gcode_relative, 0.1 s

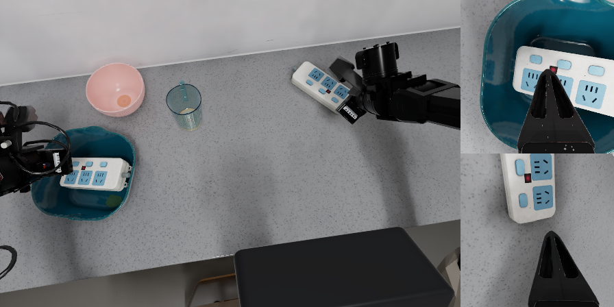R 455 -289 117, 56 -13 -82, 51 -72 47, 0. L 373 384 153, 48 -5 -87, -9 -100 1, 0. Camera 126 53 745, 33 -4 -94, -13 -99 0

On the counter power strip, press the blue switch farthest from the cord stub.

T1 G91 G1 X2.1 Y0.7 Z-3.8 A-0.3 B0.2 C0.3 S0.0
T2 G91 G1 X1.1 Y1.0 Z-3.3 A0.0 B0.3 C0.2 S0.0
